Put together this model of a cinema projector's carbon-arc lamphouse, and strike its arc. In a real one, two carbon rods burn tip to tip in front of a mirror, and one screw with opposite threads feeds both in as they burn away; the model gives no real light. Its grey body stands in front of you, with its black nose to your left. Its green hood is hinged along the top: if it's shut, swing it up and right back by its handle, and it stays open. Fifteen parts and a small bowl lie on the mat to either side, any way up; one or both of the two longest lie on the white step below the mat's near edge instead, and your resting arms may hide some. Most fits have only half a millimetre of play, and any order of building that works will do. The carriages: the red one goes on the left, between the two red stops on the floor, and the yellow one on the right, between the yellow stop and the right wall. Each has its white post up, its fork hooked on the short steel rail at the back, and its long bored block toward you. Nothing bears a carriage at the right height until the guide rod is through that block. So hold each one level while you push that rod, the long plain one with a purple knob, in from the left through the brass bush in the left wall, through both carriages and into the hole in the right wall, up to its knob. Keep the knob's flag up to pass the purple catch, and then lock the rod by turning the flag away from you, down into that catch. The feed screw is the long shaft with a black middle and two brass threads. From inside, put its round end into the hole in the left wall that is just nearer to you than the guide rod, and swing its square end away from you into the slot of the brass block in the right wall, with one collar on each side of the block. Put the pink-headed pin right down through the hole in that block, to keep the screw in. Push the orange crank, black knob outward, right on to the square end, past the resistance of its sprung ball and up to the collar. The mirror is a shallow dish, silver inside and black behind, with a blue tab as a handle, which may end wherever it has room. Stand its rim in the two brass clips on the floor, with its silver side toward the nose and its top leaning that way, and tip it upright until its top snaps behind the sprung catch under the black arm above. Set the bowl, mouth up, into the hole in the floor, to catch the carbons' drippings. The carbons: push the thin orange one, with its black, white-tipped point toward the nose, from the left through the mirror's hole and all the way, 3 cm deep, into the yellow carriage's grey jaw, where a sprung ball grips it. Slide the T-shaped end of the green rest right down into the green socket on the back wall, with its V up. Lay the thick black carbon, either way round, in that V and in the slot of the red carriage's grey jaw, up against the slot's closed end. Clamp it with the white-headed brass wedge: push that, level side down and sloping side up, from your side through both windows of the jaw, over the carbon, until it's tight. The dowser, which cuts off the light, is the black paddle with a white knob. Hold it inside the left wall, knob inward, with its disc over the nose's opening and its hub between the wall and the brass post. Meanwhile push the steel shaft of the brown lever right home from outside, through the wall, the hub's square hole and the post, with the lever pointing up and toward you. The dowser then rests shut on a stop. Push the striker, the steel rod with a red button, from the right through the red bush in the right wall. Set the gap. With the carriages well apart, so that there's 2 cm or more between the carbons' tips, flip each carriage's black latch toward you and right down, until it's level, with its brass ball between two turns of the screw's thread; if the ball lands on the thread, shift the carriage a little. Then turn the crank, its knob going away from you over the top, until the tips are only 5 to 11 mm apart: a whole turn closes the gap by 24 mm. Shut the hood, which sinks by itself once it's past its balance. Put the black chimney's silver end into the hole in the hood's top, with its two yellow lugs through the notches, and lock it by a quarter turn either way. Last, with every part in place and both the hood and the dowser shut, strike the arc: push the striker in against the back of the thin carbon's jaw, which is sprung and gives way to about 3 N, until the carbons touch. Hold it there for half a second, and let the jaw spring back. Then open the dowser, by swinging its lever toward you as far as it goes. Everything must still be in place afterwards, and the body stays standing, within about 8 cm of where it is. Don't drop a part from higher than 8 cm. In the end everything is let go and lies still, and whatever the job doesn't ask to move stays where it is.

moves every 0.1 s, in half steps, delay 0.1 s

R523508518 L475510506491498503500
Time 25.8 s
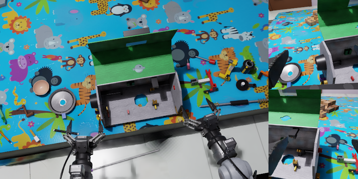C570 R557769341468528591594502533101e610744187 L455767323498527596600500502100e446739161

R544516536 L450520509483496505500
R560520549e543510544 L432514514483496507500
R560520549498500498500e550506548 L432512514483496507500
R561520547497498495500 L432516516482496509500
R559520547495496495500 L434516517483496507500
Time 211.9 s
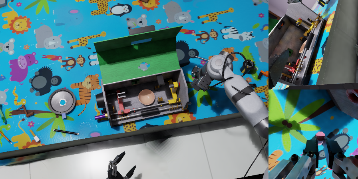C570 R569820388483594530418469549013e621735287 L498825295562513577542578453100e410737223

R502484464475520518490
R496494463475522518490e506492503
R490496464476522518490e506492503
R493498460475520516490
R493498460475522518490
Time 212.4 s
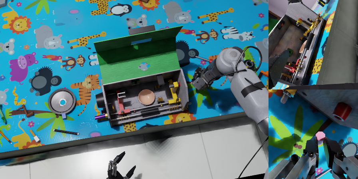C570 R567818377471595512435471570013e622734287 L498825295562513577542578453100e410737223

R491498462474522520490
R491502458472522519490
R491502458473522517490e514490498
R489500457475522518490e521486496
R497500459475522516490
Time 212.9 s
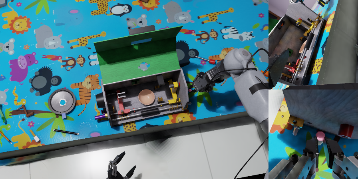C570 R563817368456590498453478586013e622734286 L498825295562513577542578453100e410737223

R500502476484512509490
R500506476486510510490
R493498472483514513490e517490497
R495502471482514511490e521486498
R507506483489506502490
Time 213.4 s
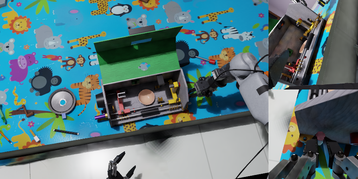C570 R561817360444582490469490594013e625733285 L498825295562513577542578453100e410737223

R500500490493504503490
R496498487493506507490
R497500485491508506490e514488498
R499504482489508506490e516484499
R503502482491506505490
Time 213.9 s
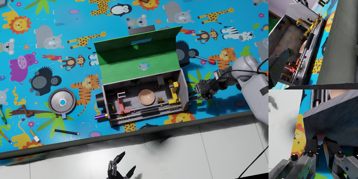C570 R559816357439578488474495596013e627732285 L498825295562513577542578453100e410737223

R500500488493506505490
R501502492495504503490
R503502494
Re506492501
hold
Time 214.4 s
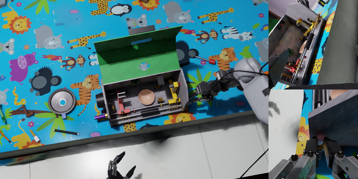C570 R559816355437576487477498597013e628731284 L498825295562513577542578453100e410737223

hold
hold
hold
R500504502
R502510502
R502514500
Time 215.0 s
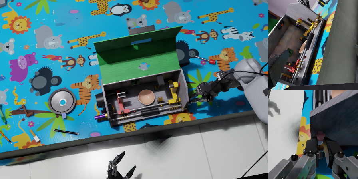C570 R560817355437576487477498597013e629730285 L498825295562513577542578453100e410737223

R502514500
R502514500e500488512
R500516500e500486514
R506518499
R504516499
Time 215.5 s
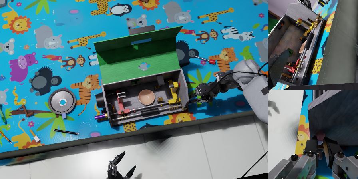C570 R560821356437577487477498597013e628729286 L498825295562513577542578453100e410737223

R500514500
R500514500
R500514500
R500514500e496492511
R500516500e496490511
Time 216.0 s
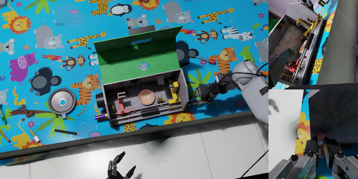C570 R560824355437576487477498597013e627730287 L498825295562513577542578453100e410737223

R502516500
R500514500
R500514500
R500510500
R500504500
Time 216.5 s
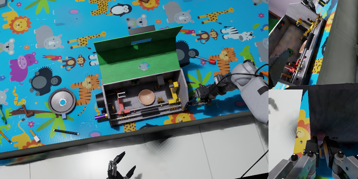C570 R560827355437576487477498597013e626729289 L498825295562513577542578453100e410737223

R500500500
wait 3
R500500500500500500514
R500500500500500500509
R500500500500500500506
hold
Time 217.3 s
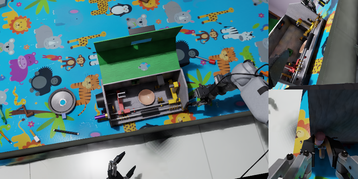C570 R560827356437576487477498597021e627729288 L498825295562513577542578453100e410737223

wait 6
R518478503
R535458506
R552452517500508500500
R553458522500514500500
R555482520498524498540
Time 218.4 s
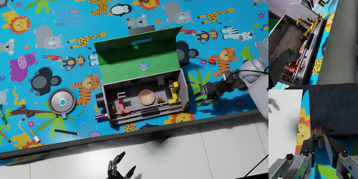C570 R567819358437576489481498598021e631726287 L498825295562513577542578453100e410737223

R555502520496534497540
R556512516496538499540
R556512516496538499536e537486466
R556512516496536497524e532486469
R556514514496536497512
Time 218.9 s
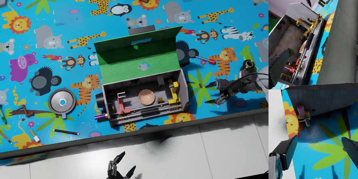C570 R584819365438578510516500599084e641722278 L498825295562513577542578453100e410737223

R554512516496536499500
R556512514494536497500
R556510518496538497500
R554510518496538497500
R554512514496536497500
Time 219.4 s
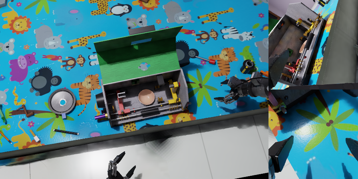C570 R598821371446579528549503587086e646720271 L498825295562513577542578453100e410737223

R554510516496536499500
R556512516496536499500
R556512518496536497500
R554512518496538497500
R554510518496538499500
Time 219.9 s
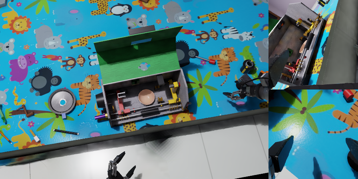C570 R613824377460581543576504565086e649720265 L498825295562513577542578453100e410737223

R554510516496536499500
R558510518496536497500
R554510518496536497500
R551510519496538499500
R551512519496538499500
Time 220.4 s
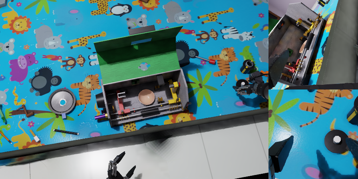C570 R627825382476583550592504538086e649722262 L498825295562513577542578453100e410737223

R554512518496536499500
R556512518496538499500
R558512518496538497500
R553510520496538497500
R555510520498538500500
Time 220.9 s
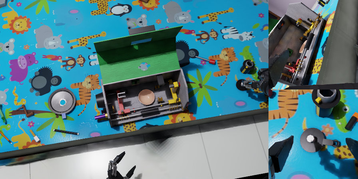C570 R641828386496585553600503504086e646727263 L498825295562513577542578453100e410737223

R554506526498538500500
R559508523496538499500e478510533
R532502516500522500500e494494525
R534502512498518498500
R539508511496524497500
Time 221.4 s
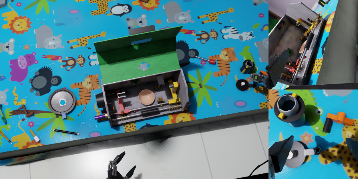C570 R653830391511586550597502476086e641730268 L498825295562513577542578453100e410737223

R532506516498524500500
R517504509500514500500
R517502507500512500500e499488516
R519502507500512500500e500486520
R523500506498510498500
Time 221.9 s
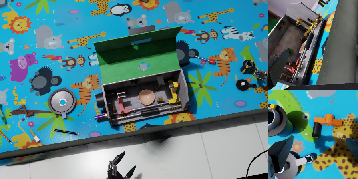C570 R658831393519587547592501461086e637732272 L498825295562513577542578453100e410737223

R521502506498510498500
R513504506500510500500
R511504506500510500500
R517502505500510500500
R511500506500508500500e499488516
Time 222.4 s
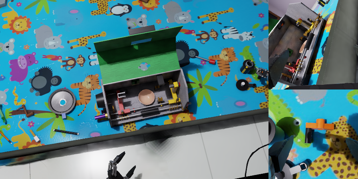C570 R663832395524587544588500453086e635731276 L498825295562513577542578453100e410737223

R506500503e504486511
R506500501
R504500499
hold
hold
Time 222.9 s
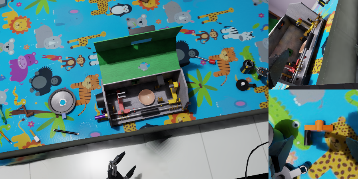C570 R664832395525587543587500451086e634730279 L498825295562513577542578453100e410737223

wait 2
R508520510502498500500
R513536519502496502500
R514536511
R519526509500500500500
R514524511
R511522508
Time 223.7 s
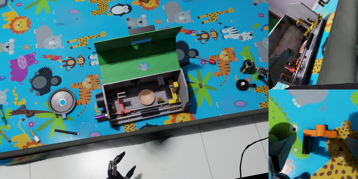C570 R666839399522586545589501454086e627730287 L498825295562513577542578453100e410737223

R507514505
R509510504
R507512505
R507514505
R506508499
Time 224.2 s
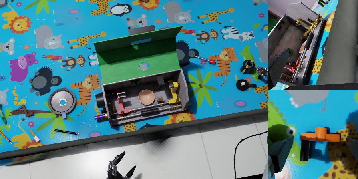C570 R666843402522586546589502454086e619729295 L498825295562513577542578453100e410737223

R514502492
R511498494
hold
hold
hold
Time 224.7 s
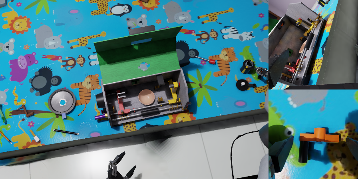C570 R667843401523586545588501453086e614727299 L498825295562513577542578453100e410737223

R500502502
R500502500
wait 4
R497504504500498500500
R498502502502498500500
hold
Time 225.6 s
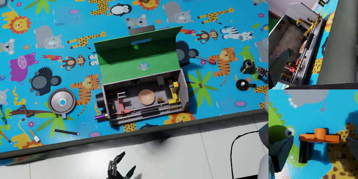C570 R667843401522586546589502454086e614728299 L498825295562513577542578453100e410737223

R503504496
R502502498
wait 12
R500502500500500500460
R500502500500500500460
R498502500500500500460
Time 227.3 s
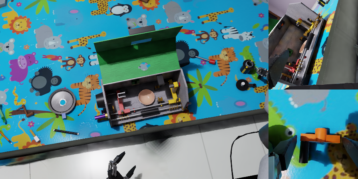C570 R667843401522586546589502454063e614728299 L498825295562513577542578453100e410737223

R498500500500500500460
R498500500500500500460
R500500500500500500460
hold
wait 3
R498472500 L490498512494488491460
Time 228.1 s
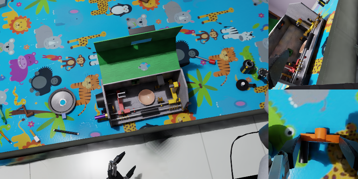C570 R667843401522586546589502454063e618728295 L498825295562513577542578453100e411737223

R498442500 L482496523485476483460
R472432497507484495490e615506392 L486492524483472479460
R439444501512470490490 L490490523483472479464
R417480485513464486490 L488492524483472479476
R426488481513464484490 L490490525483472479488
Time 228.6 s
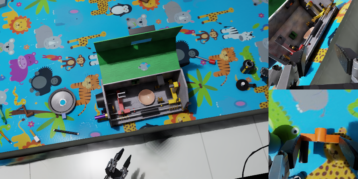C570 R662831399523581554594497465063e636729277 L492824302543517588565562456037e411738220

R434494474511464484490 L487490526483472479500
R435492476511464484490 L490490525485472479500
R435492474511466484490 L487490526485472479500
R436492472513466484490 L487490526483472479500
R436494472513466484490 L487490526483472479500
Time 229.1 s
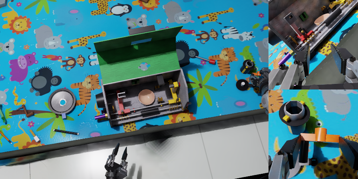C570 R650828394517571568598485491063e645726265 L487824308525524594583545467035e412739218

R440496471511466486490 L489488527486472477500e507508483
R440494473511466486490 L489490527486472477500e509510483
R444492474511466484490 L485490526483472479500
R440494471511466484490 L487488526483472479500
R440494471511468484490 L489486528485472479500
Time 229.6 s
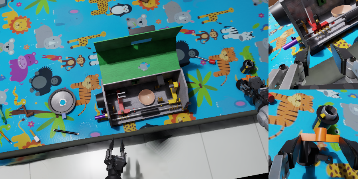C570 R634825388503560580593468521063e650722260 L481823315503537593597523488035e414741216

R442494471511468484490 L489488528485472479500
R444492474513468484490 L487488528485472479500
R448496474513468484490 L486486532485472479500
R446504472511468484490 L486486534485472479500
R446508472511468482490e495510491 L484490542489476482500
